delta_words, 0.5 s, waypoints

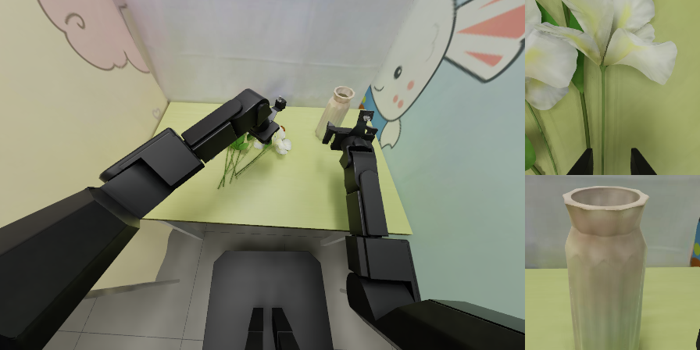R 274 396 415, 9 17 98, 100 0 -9, 99. L 10 437 389, 20 96 18, 70 -1 -71, 21. Base. Camera 550, 0 87 49, 100 0 0

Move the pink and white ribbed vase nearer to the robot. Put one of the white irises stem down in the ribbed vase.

R left 1 L right 7 down 9 away 8 tipnear 2 cw 1 tipleft 1 open 1 B500500500
